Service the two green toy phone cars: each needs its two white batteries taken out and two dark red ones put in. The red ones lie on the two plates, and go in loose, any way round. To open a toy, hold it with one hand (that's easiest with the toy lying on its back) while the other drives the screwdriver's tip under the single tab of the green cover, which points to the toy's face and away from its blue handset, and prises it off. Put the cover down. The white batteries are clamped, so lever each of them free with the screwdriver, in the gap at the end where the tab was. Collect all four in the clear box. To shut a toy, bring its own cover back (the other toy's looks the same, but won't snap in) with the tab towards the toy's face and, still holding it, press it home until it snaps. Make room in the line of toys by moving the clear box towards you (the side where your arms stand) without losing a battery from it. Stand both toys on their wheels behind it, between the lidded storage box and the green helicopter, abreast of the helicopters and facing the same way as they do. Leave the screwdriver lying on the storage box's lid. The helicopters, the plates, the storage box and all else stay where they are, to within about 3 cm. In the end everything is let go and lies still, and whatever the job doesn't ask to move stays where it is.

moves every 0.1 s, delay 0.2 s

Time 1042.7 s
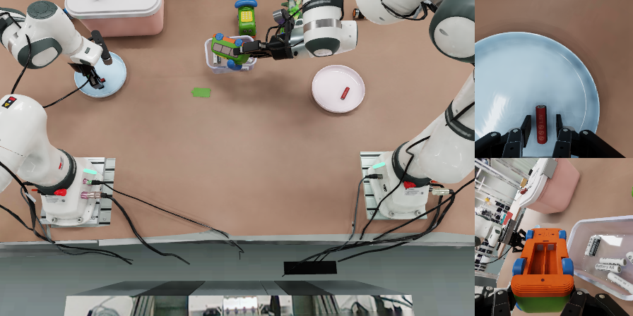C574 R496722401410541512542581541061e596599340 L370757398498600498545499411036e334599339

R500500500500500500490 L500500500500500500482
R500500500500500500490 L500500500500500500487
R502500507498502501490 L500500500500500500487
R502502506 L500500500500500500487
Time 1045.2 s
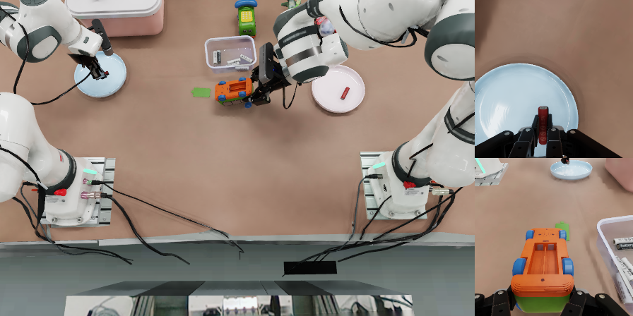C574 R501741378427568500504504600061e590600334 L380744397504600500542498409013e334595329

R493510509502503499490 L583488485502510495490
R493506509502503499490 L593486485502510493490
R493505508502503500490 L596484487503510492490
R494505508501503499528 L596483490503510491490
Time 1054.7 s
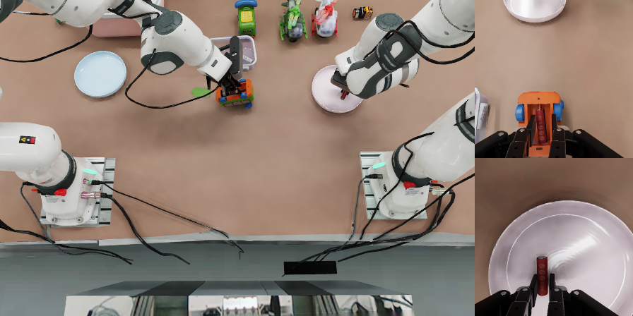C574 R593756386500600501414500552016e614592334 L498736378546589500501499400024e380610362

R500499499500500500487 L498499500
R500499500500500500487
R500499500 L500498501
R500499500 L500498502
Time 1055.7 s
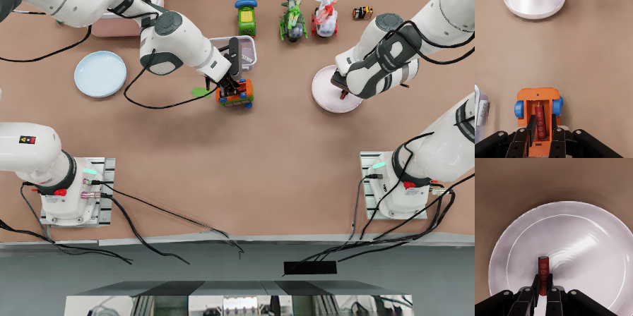C574 R593756386500600501414500551013e614592334 L496736378545589500500500400024e379609361

L464472510499501504528
L459479515500502505515
R500490500 L449486522500502507500
R500480500 L442490526500503509500
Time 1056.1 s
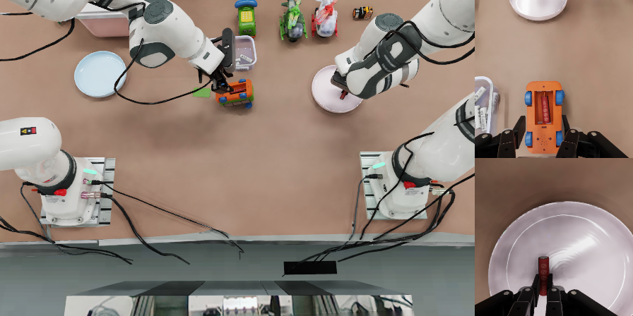C574 R593756386500600501414500551013e614592334 L489728380542591501501500400053e370606358

R495467499500503500490 L434490532499503511500
R490455500500505500490 L429488536500503511500
R478452500501509500490 L427486539500503512500
R467454501502511499490 L427485539500504512500
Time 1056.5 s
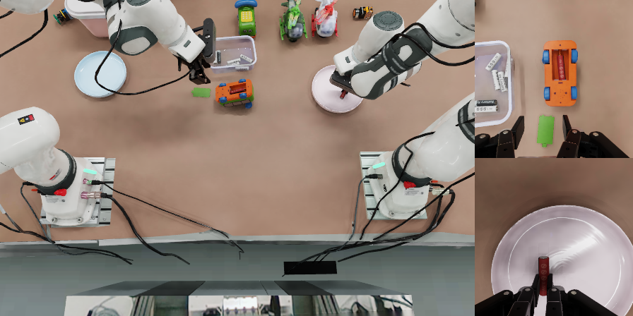C574 R592753386502600501414501552013e618591330 L470727389530595500500500400054e357603355

R449458500503516497490 L429485539500504511500
R436463501503519495490 L431484538500504511500
R423468501503522493490 L438483537500504510500e484492479
R414471501503524493490 L445482536501504509500
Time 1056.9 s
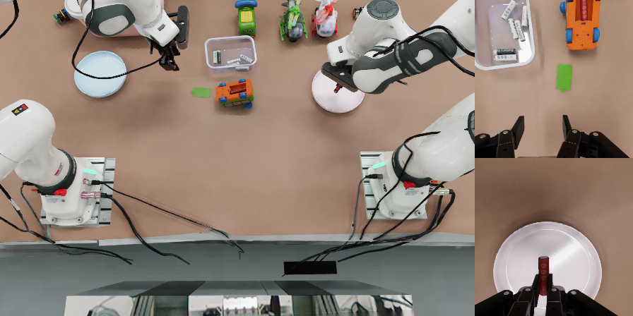C574 R582740385503600503422500563013e626588319 L444727400514599500499500400054e346601350

R408475501502526492490 L458481533501504507500
R405480501501527492490 L467481530501504506500
R402487501500528492490 L479482524501504503500
R400492501500528492490 L488483520502504502500
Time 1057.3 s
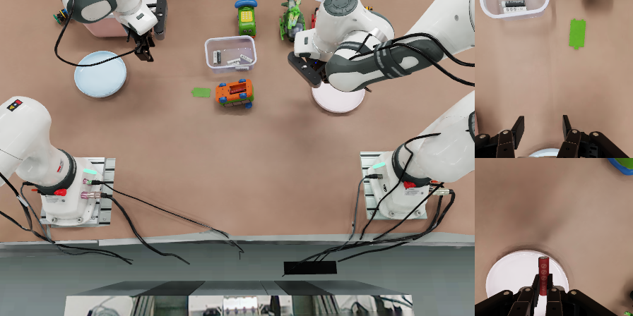C574 R559728383510599508441500581013e620589317 L424726408502600499498499400054e341600345

R398497501499528492490 L497484516502503500500
R398500500499528492490 L502484513501503499500
R404504500499526492490 L505485512501503498500
R410508499499523492490 L507485511501503497500
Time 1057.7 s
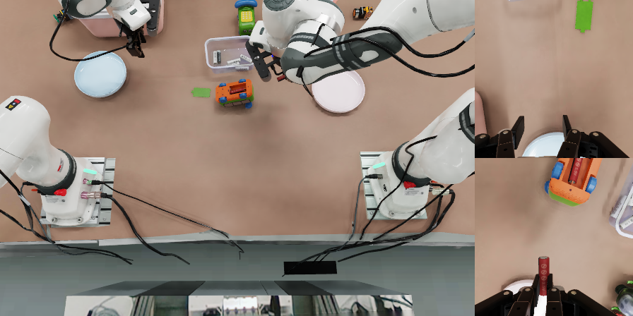C574 R533722383518598508467499594013e606592325 L418726411498600499497499400054e341599344

R423511498499519493490 L507485511501503497500
R434512497498516494490 L507485511501503497500
R449511497498512495490 L506487509501503497500
R461510496497509496490 L505491505
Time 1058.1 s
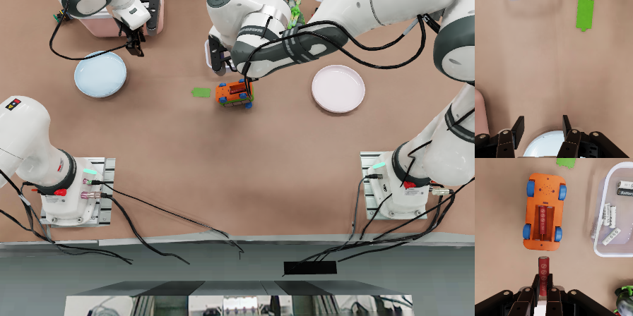C574 R510721383526597505491497600013e590600333 L418725412498600500496500400054e342598343

R474508495497506498490 L503496501
R482507493497503499490
R488506492496501499490
R491505490496501499490
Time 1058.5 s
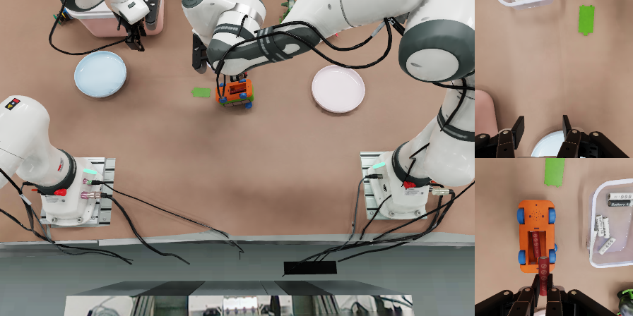C574 R501722384529596504500496600013e581606337 L419722414500600501494501400054e341598343

R491505490496500499490
R491505490496500499490
R491506490496500499490
R492505493496500500490
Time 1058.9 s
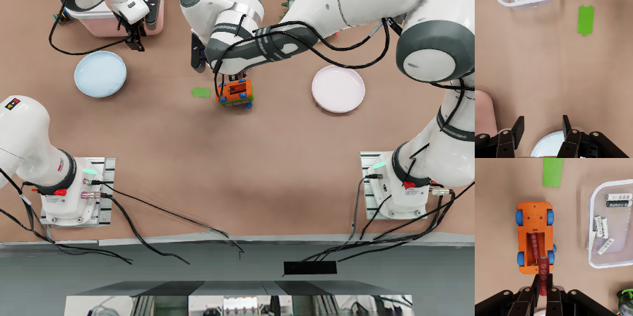C574 R501722384529596504500496600013e580607337 L419722414500600500494500400054e341598343

R495504497
R499502500
hold
R502498500
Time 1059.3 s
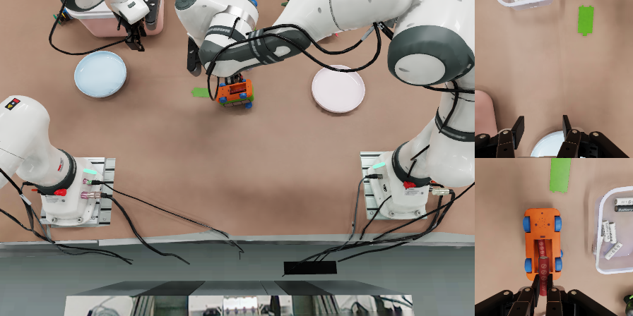C574 R498724381530596501501499600013e578608337 L419722414500600500494500400054e341598343

R502497499
R502497499
R502498499
R502498499
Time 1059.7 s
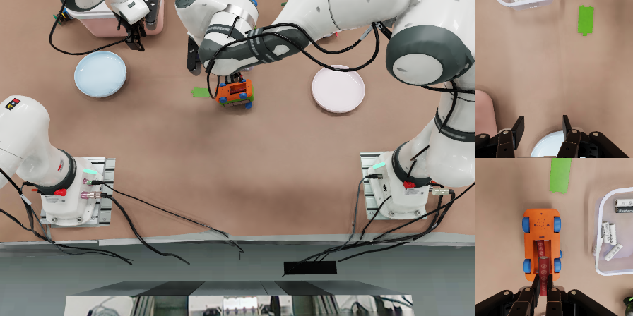C574 R498724382530596500500500600013e577609338 L419722414500600500494500400054e341598343

R502498499
R502498499
R502498499
R502499499
R502500499
R502500499
R502501499
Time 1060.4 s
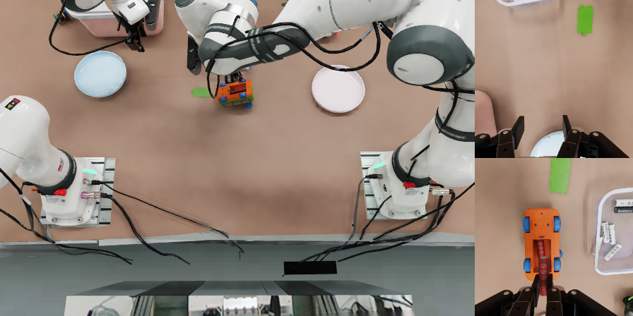C574 R498723382529596500500500600013e578608337 L419722413500600500494500400054e341598343

R502501499
R501501499
hold
hold
hold
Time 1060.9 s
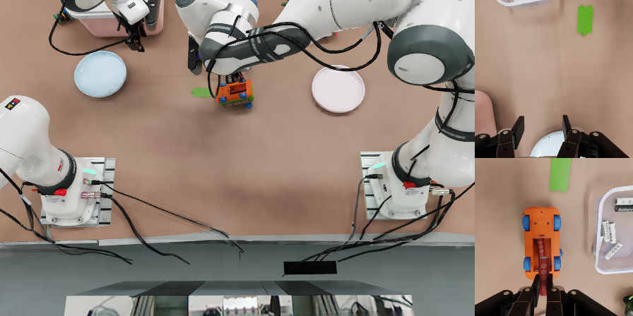C574 R499723382530596500500500600013e578608337 L419722413500600500494500400054e341598343

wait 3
R498507500501500496490
R496514500502500491490
R495522501502499487490
R491529504503499485490
R489530509505499487490
R492528513506500490490
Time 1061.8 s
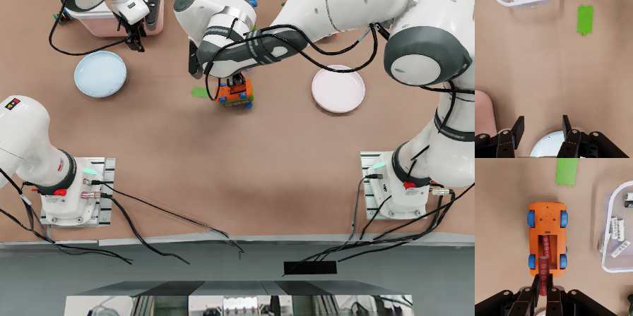C574 R500725379535594498500502600013e576610338 L419722413500600500494500400054e341598343

R496522516507500493490
R500515516507500494490
R500507516507500495490
R498503515508500496490
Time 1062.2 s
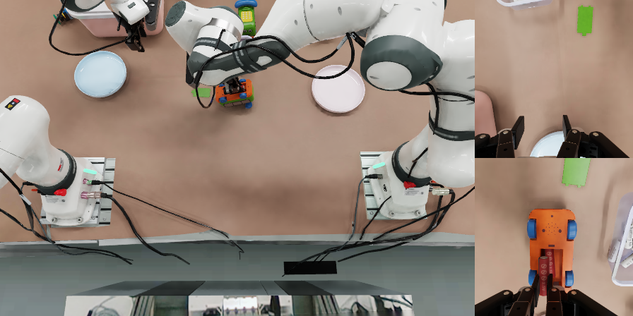C574 R499734378541591496499504600013e570617340 L419722413500600500494500400054e341598343

R497502514508500496490
R497502513508499496490
R497502513507499496514
R497502513507500496511
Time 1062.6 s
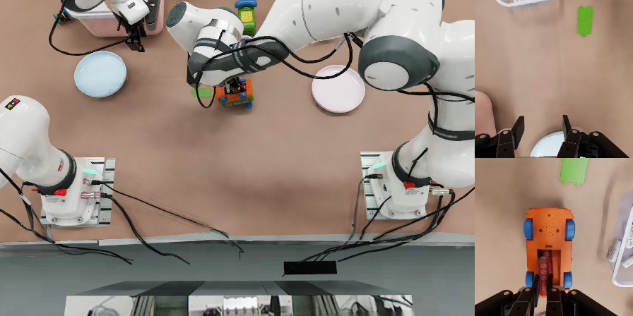C574 R500734379542591496500504600013e569617340 L419722413500600500494500400054e341598343

R496502510506500497511
R497503507504500498500
R498503504
R500501502
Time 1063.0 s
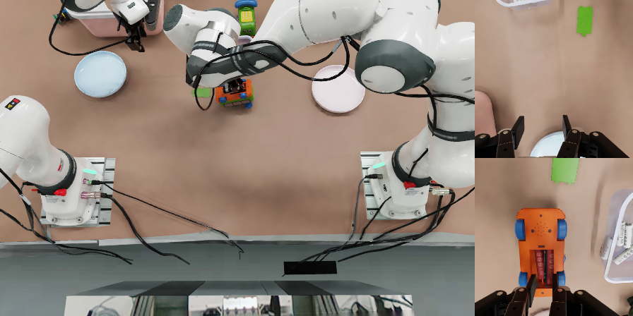C574 R499734381544590501499499600024e568618339 L419722413500600500494500400054e341598343

hold
hold
hold
hold
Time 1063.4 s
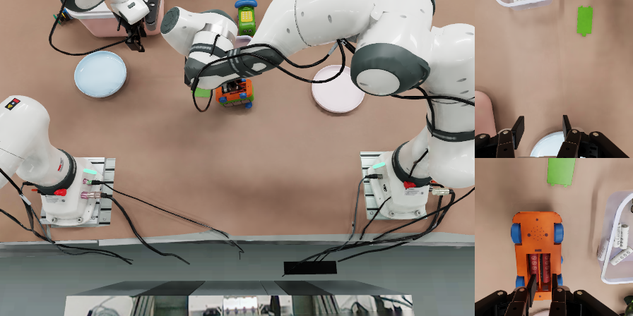C574 R498735382545589503499497600024e567620339 L419722413500600500494500400054e341598343

hold
R497491499499500500540
R493483498499500500540
R489471498499500504540
R485463497499499507540
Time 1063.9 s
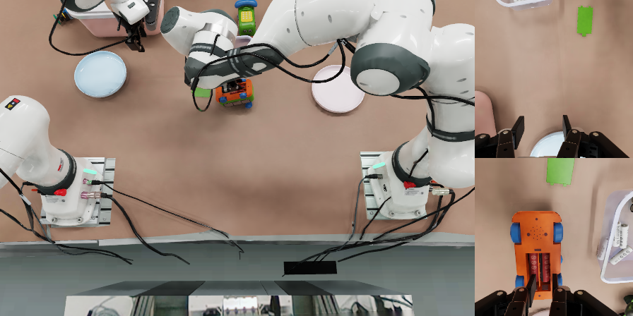C574 R498734382545589503499497600031e567619339 L419722413500600500494500400054e341598343

R491466494499499515538 L508503496
R500470491498499521525 L515507490
R510480488497498530512e565441486 L531514480
R522488486496498535500e578437482 L543520471
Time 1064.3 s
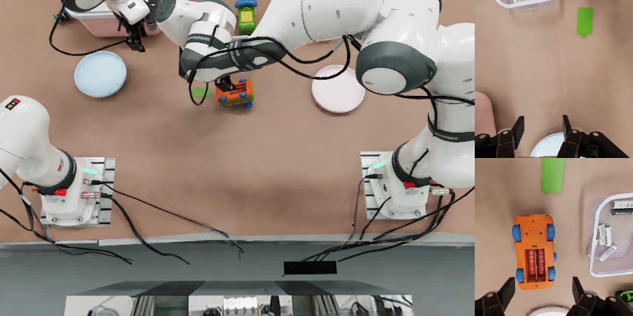C574 R494726384538592505500494600082e570616338 L420722413500600500494500400054e342599344

R532494484495498540500 L556527462
R537496482496499542500 L563530458
R539499482498499541500 L561529460501500503500
R536500483499499538500 L556526466502500503500
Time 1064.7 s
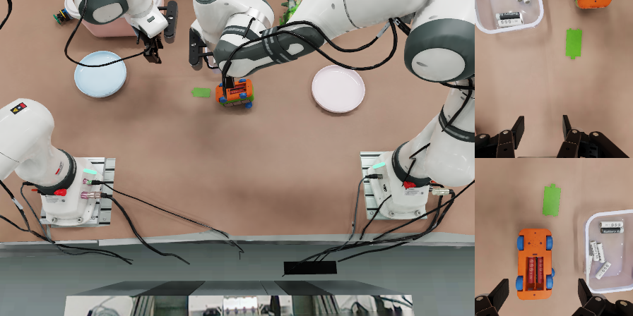C574 R493724385504600504499496600089e585603336 L435728403502600498495498400054e349600348

R530499487501500527500 L536515484503501502500
R525500492502500521500 L529510492503501501500
R519500495502501519500 L526510495
R515500498502501518500 L522509497
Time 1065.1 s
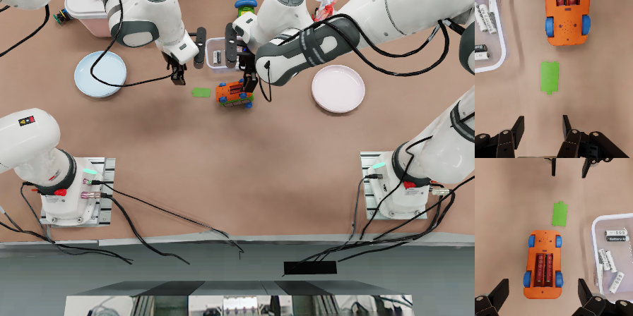C574 R501726381469595499499500600089e599595331 L452736390500600498494498400054e362602354

R514500501503501514500 L517507499
R516501502503501514500 L514506499
R516503502503501516500 L508503503
R516506502503501518500 L505501505
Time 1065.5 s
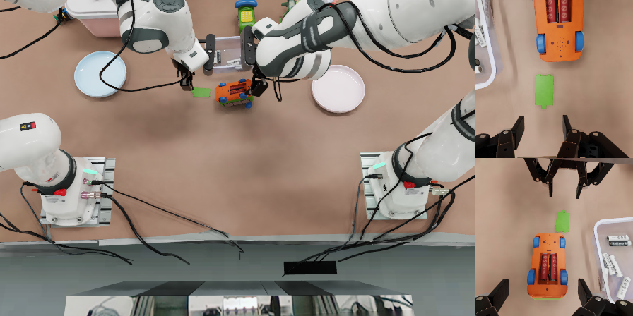C574 R503728379452588499498501600089e600594330 L458739387500600499494499400054e367603356

R517509503503501519500 L503499507
R515512502502501520500 L503499507
R513512503501501516500 L502499507
R512512504501502512500 L502499505
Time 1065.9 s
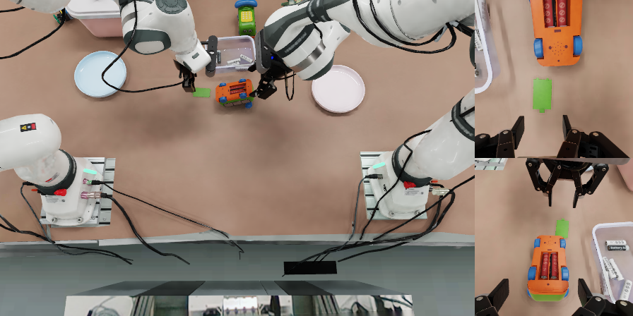C574 R505729379437578499498499600089e601594331 L459740387500600499495499400054e367604358

R509508503501502507500 L501500503
R507504501501502503500
R505501500
R505499500
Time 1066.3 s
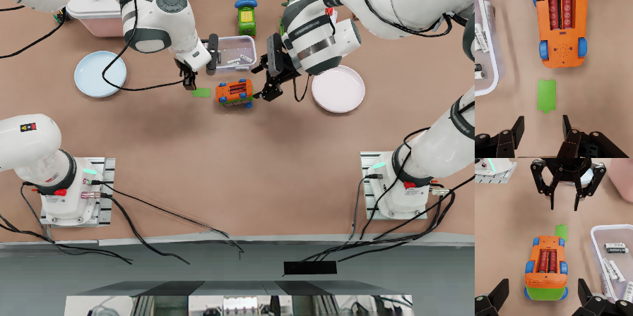C574 R507732380428569499498499600089e601595334 L459740388501600500494500400054e367605358

R505499500
R505499500
R505499500
R505499499
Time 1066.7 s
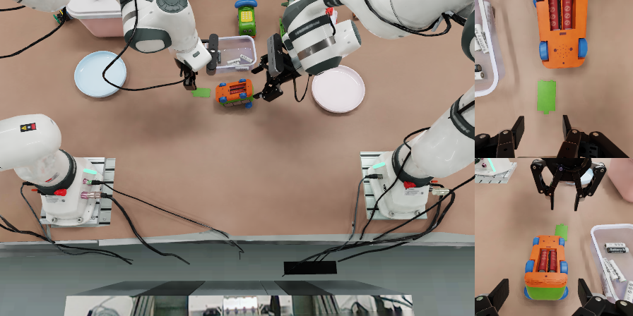C574 R507733380428569499498499600089e601595335 L460740388501600500494500400054e367605358

R505499499
R504498500
R503497501
R502496501
